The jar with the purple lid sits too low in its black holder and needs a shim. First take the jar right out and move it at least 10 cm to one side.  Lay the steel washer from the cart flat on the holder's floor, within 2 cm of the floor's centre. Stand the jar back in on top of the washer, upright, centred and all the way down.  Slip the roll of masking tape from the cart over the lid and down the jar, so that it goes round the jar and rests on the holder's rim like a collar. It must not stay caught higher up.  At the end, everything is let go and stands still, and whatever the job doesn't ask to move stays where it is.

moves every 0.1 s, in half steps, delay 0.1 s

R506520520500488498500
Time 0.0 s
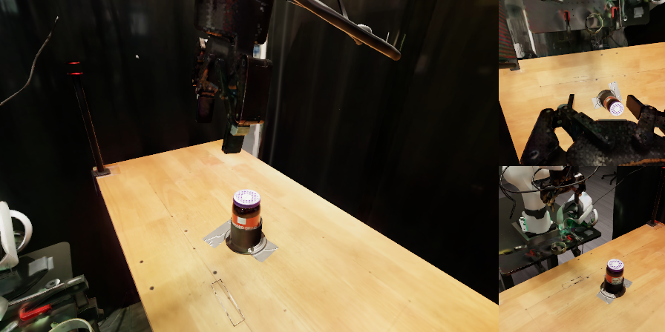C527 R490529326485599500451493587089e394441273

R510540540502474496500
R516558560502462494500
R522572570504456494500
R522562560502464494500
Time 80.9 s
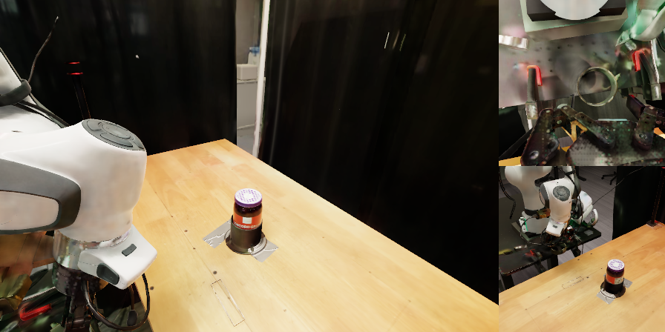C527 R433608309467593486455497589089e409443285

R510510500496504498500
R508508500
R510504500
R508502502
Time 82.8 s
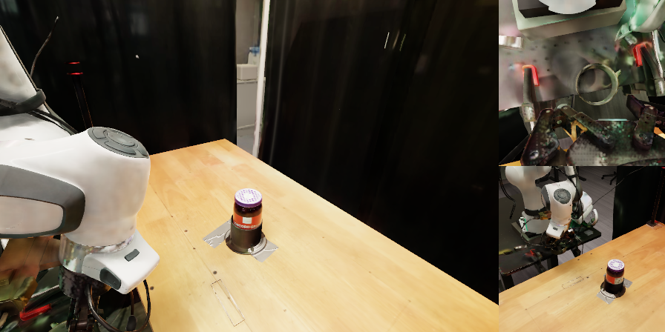C527 R433611309467593487459498591089e412445290

R502552498498494496500
R498544494498494498500
R492536490
R490526488
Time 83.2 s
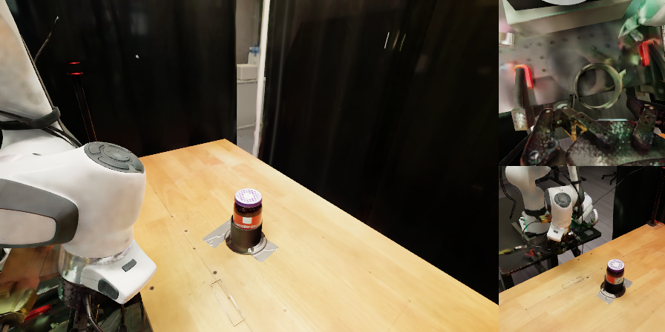C527 R432616309468594486458499591089e415447297

R490520490
R490514490
R488512488
R486510484
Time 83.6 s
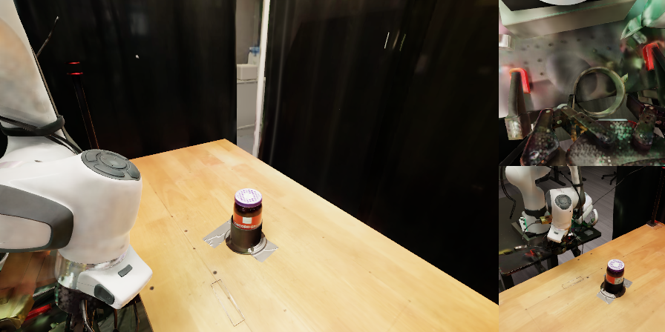C527 R430619309468594485458500591089e417449301

R486510484
R490508486
R496506488
R502506488
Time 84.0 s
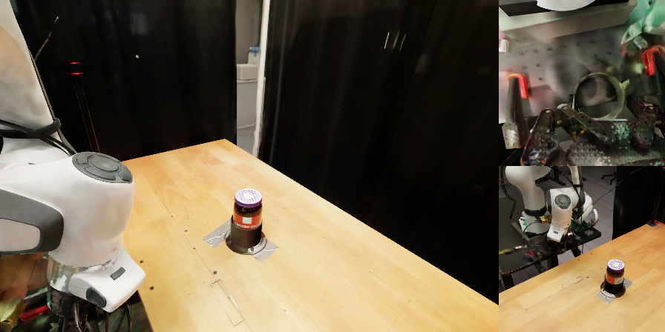C527 R427619308468594485457500591089e417449302

R504506490
R504506490
R502506490
R502504492
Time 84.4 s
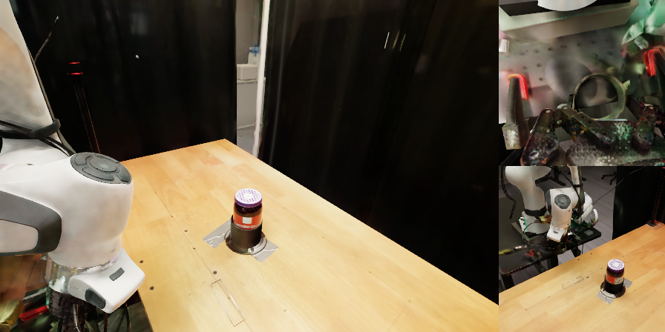C527 R428619307468594485457500590089e417449302

R500504494
hold
hold
hold
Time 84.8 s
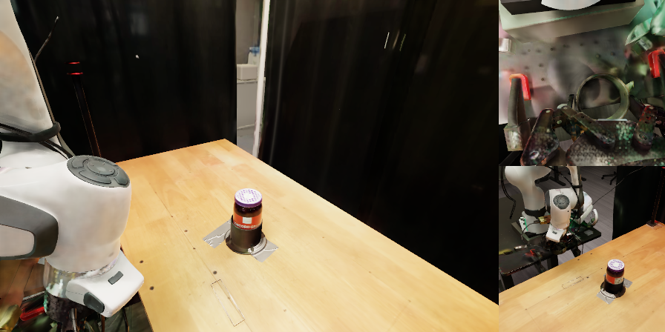C527 R428620306469594485456499590089e418449302

R500498500500500500460
R502498502500500500460
R502498502500500500460
R500498502500500500460
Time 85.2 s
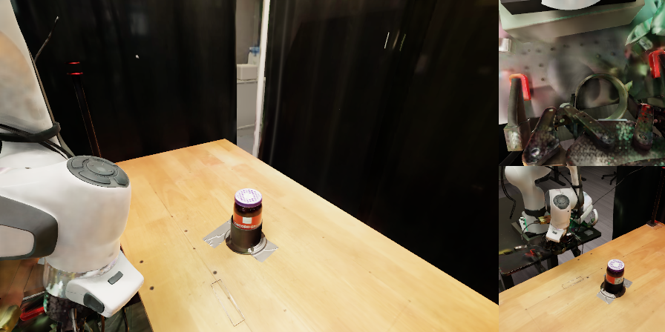C527 R428620306469594485456500590084e418450302

R500498502500500500460
R500498502500500500460
R500498502
R500498502
R500498502
R500498502
R500498502
R500498502
R500498502
R500498502
R502474502
R506450504
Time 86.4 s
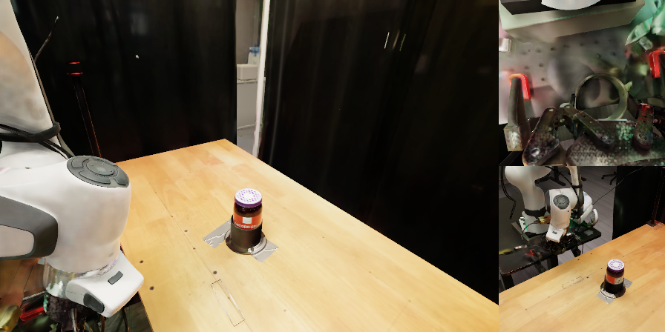C527 R428620306469594485456500590084e417449301

R510420510
R508398520
R518374532504506502490
R528360542504506502490
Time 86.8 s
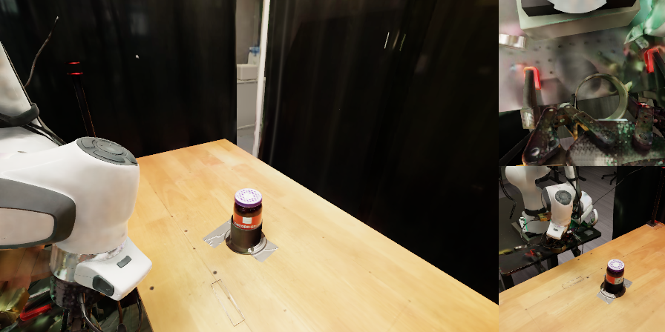C527 R432612307470594483454501589084e412445291

R544354548504506500490
R560354550502506500490
R574368557
R584384561
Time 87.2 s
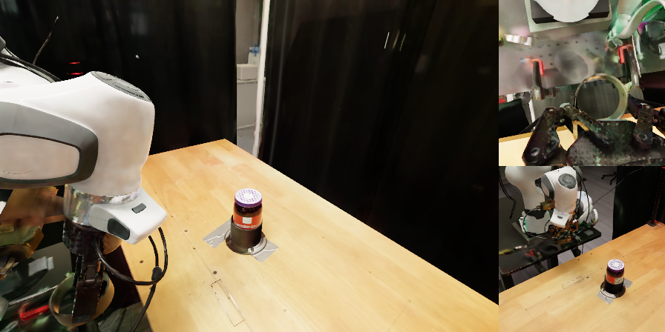C527 R438594316469594486455498589084e401442273

R584414561494502502490
R580438561492502502490
R572458561492502504490
R568472564492502506490
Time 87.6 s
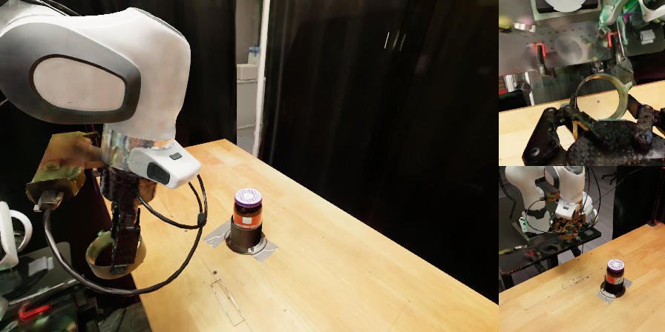C527 R450580325472595489456497590084e399442270

R568480568492502506490
R570482570492502508490
R571482573492500508490
R573482573492500508490
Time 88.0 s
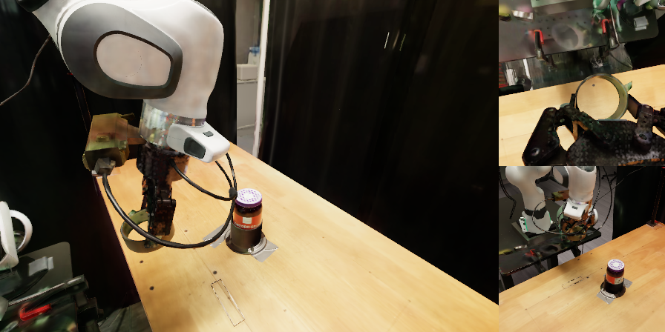C527 R460576334472595488457498590084e404442278

R573482573494500508490
R573482573494498508490
R573482575494498508490
R573480575494498508490
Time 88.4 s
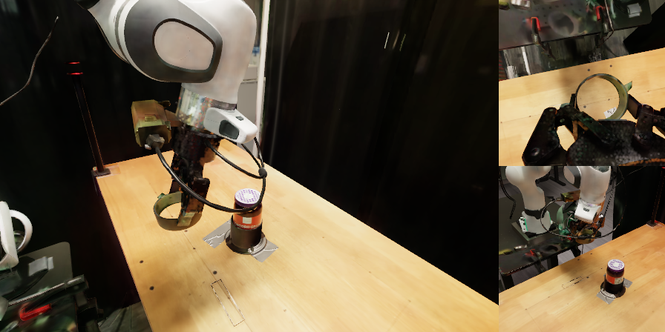C527 R471572344472595488457499590084e410444288

R573482577496498508490
R575484577496498508490
R573486575496498508490
R575492575496498508490
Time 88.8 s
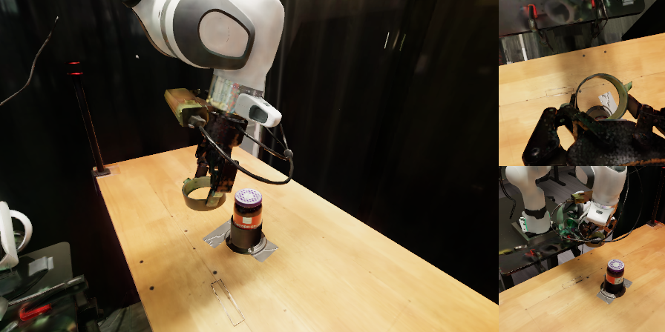C527 R481569354472595487457499590084e416448297

R577496575496498508490
R576498569496498508490
R576506567496498508490
R572512563496498508490
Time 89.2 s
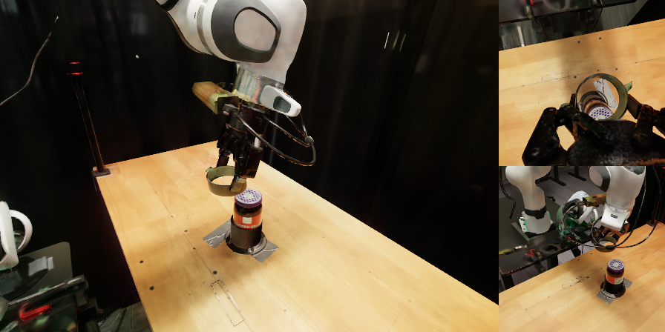C527 R491568364472595487457500590084e422453307

R564514556496498508490e566564556
R548526544498498508490e558558544
R532532532498500508490
R522534520498500508490
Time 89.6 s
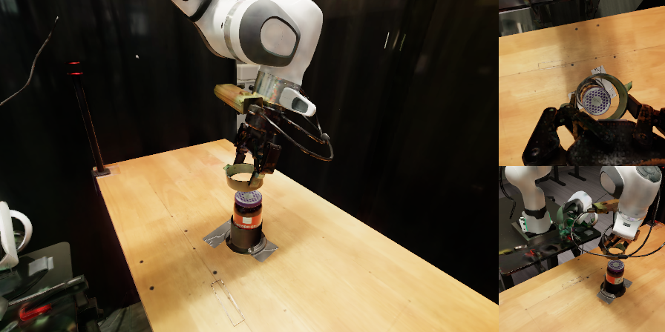C527 R499570370472595486457501590084e429460313

R512524516498500508490
R506518514500500508490
R502514512500500506490
R500514510500500506490
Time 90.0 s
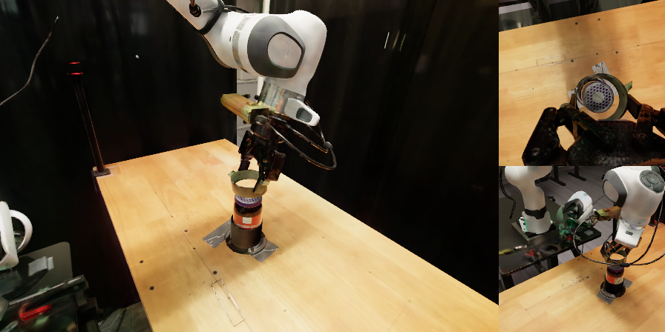C527 R501575372471595485457501590084e432463316

R500518510502498506490
R500520510
R502522510
R504516510
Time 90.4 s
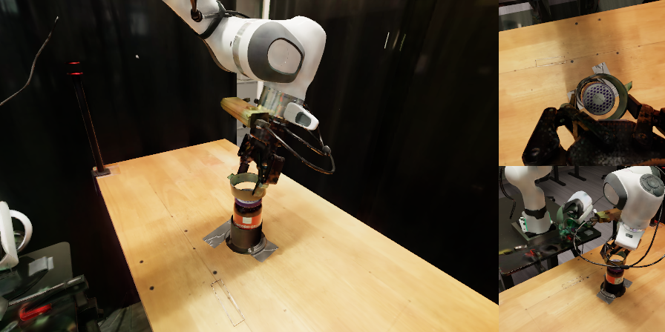C527 R501577371470594484456501590084e432464317

R506512512
R506508514
R506506514
R506504514
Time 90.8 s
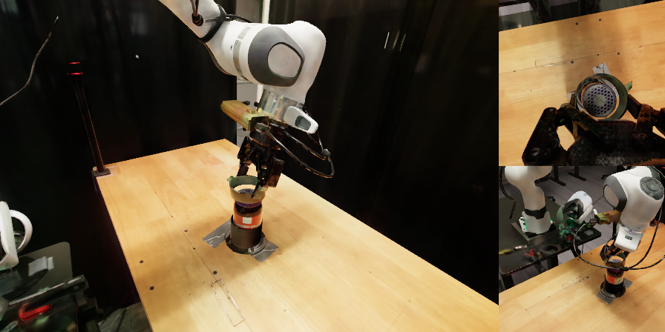C527 R501578371470594484456501590084e433465317

R506504514
R506504510
R506504508
R504504504
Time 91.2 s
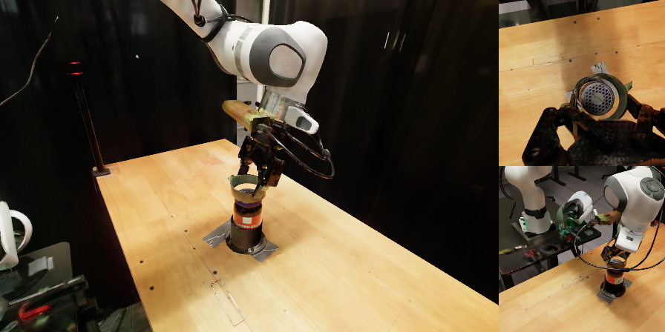C527 R501578372469594485456500590084e433465317

hold
hold
R496498498
R496496498
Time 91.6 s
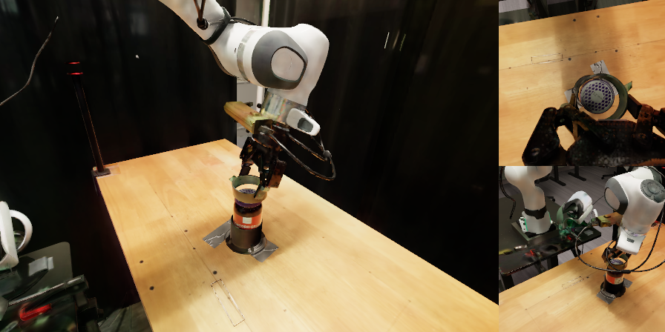C527 R502579373469594486456499590084e434466318

R496496498
R496496498
R496496498
R496496498
R496496498
R496502496
R496510496
R496516496
R496524496
R498534496
R498542496
R500552498
R502558500
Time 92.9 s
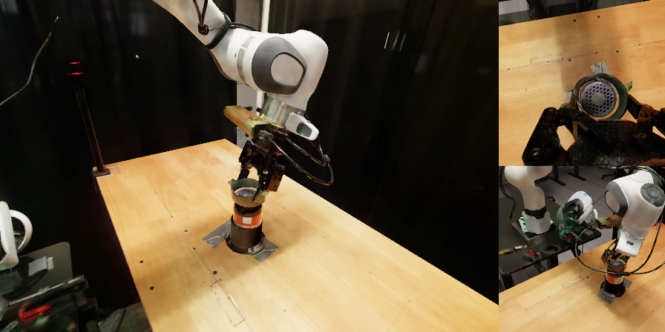C527 R501582373468593485456500590084e435467319

R502560500
R504556500
R504548500
R504534500
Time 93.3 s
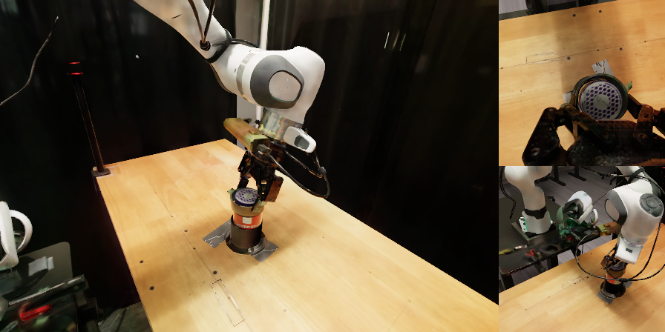C527 R501589373468593484456500590084e436470321

R504528500
R504526500
R504528500
R504532500
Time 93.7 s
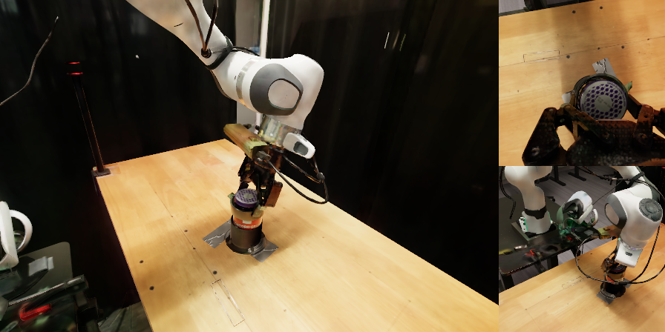C527 R501592373468593484456500590084e437471321

R504532500
R504528500
R504522500
R504516500
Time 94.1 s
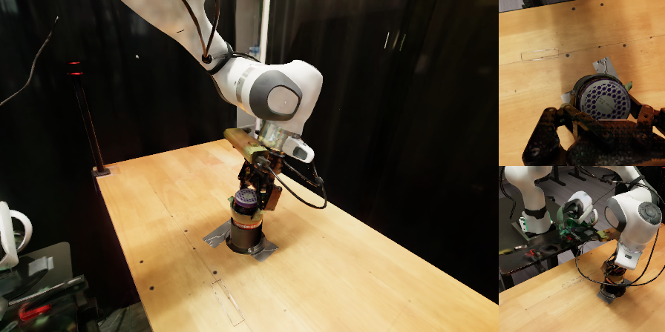C527 R501594373468593484456500590084e437472322

R504512500
R504510500
R502510498
R500508498
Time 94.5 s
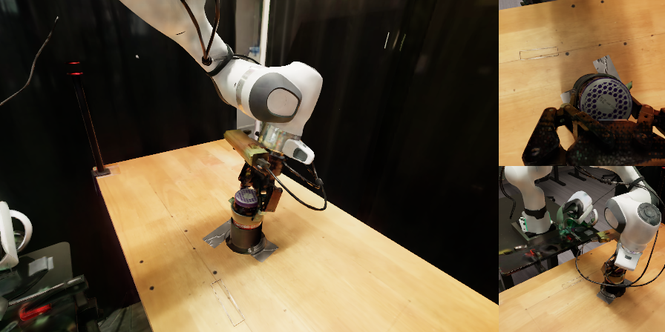C527 R502595373468594485456500590084e437472322

R498504498
hold
hold
hold
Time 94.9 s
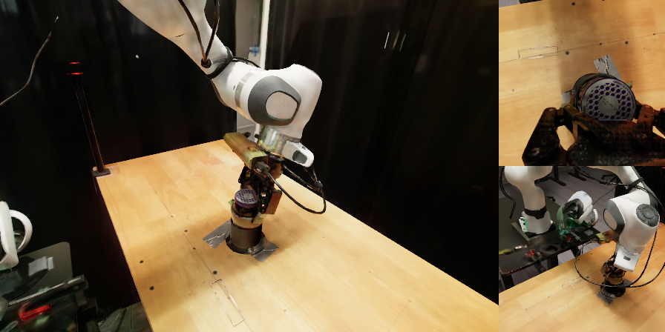C527 R501596373469594485456499590084e438472322

R500498500500500500514
R500498500500500500506
R500498500500500500506
hold
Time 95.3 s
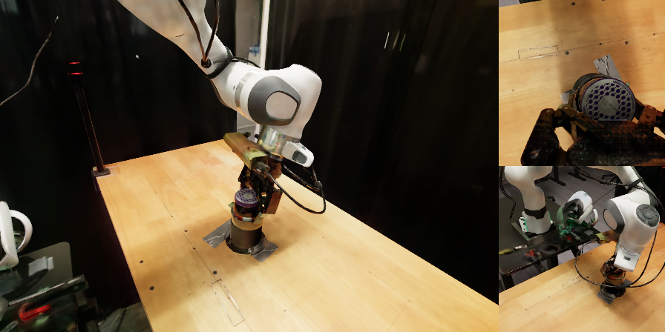C527 R501596373469594485456499590089e438472322

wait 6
R510484504
R518472508
R526460512
R528452510
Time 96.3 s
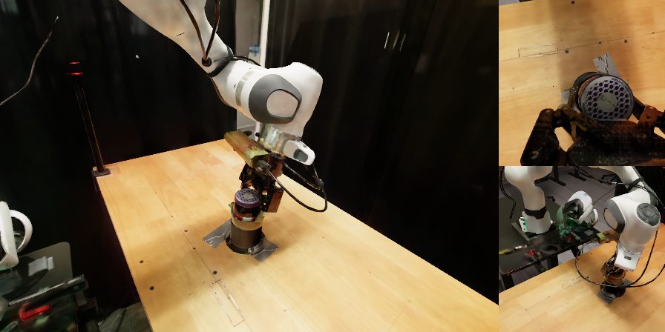C527 R503595374470594486456499590089e438472322

R524434508
R524422506496500504500
R524402506494500504500
R524388504494500502500
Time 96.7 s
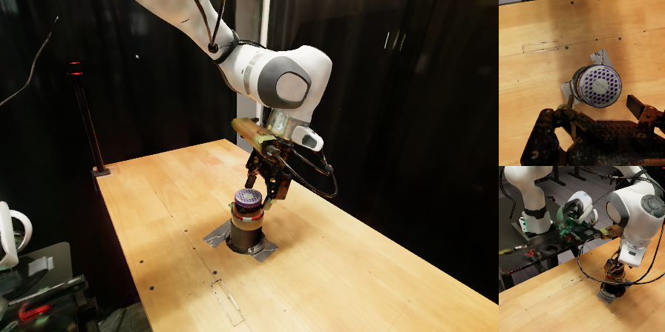C527 R507587376470595488456498590089e438472321

R522392500492500502500
R520400498492502502500
R514434492490502502500
R510464490490502500500
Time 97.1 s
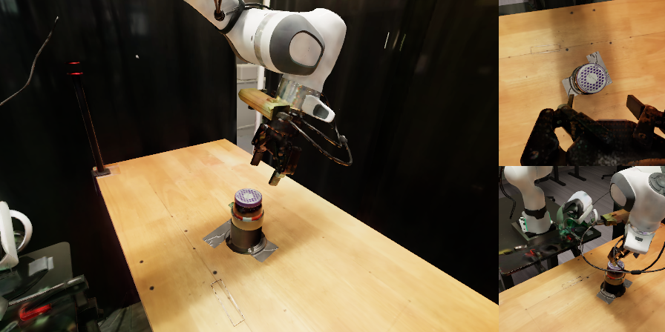C527 R509571378469594489456496589089e438470319

R506488488488502500500
R502498486488502500500
R502498486488502500500
R502498486488502500500
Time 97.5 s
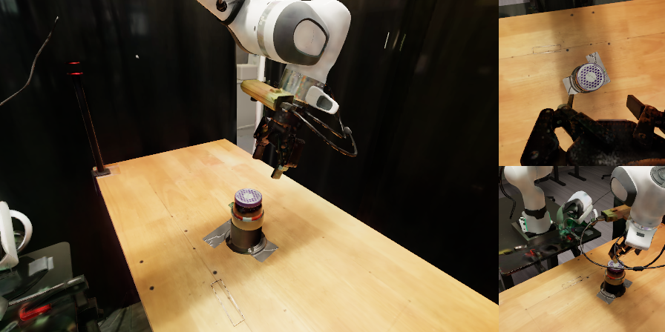C527 R510569378469594489456496589089e438470319

R504500492490502500500
R504502496494502500500
R506504500
R504506502
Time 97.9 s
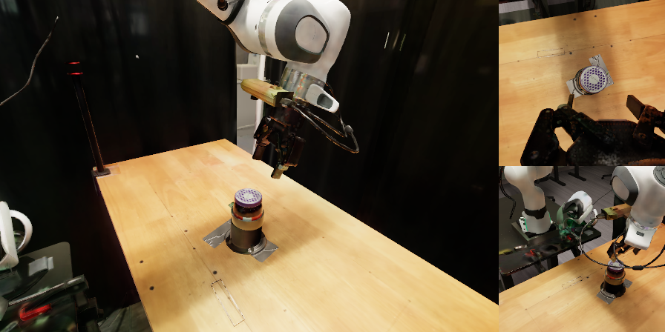C527 R510568377468594486457499590089e438470319

R502504502
hold
hold
hold
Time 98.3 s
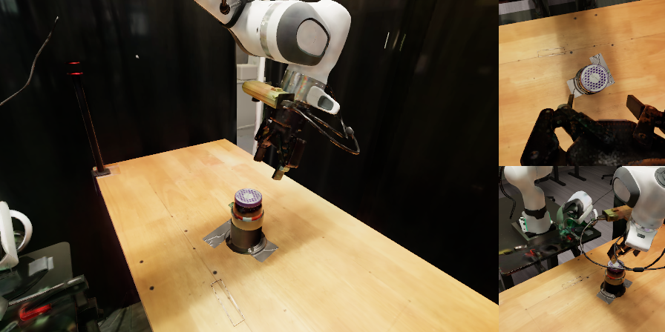C527 R511569377468594485457500590089e439471320

hold
hold
hold
hold
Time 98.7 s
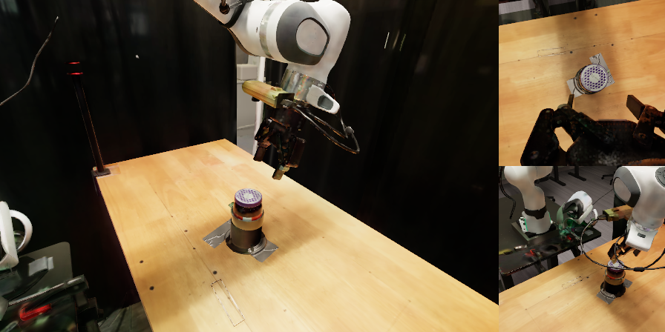C527 R511569377469594485457500590089e438471320

hold
hold
hold
hold
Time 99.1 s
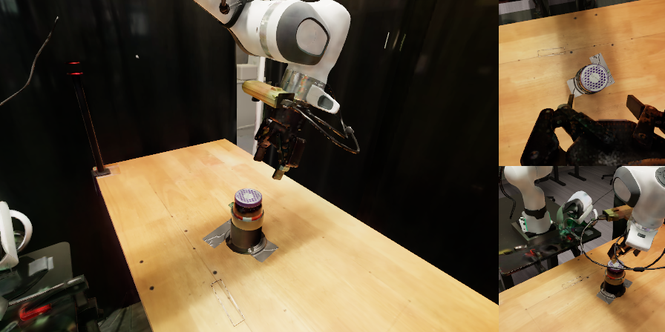C527 R511569377469594485457500590089e438471320

hold
hold
hold
hold
